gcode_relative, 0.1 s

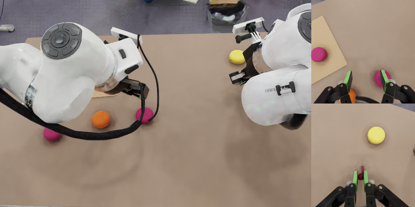R 581 -134 43, 45 19 -87, 39 -92 0, 16. L 514 171 67, 43 -15 -89, -33 -94 0, 63. Camera -12 18 694, 61 10 -78, 7 -99 -8

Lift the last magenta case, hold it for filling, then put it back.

T1 G91 G1 X0.0 Y0.0 Z0.0 A0.0 B0.0 C0.0 S0.4
T2 G91 G1 X-9.4 Y-10.0 Z-4.3 A-0.3 B-0.7 C1.3 S63.0
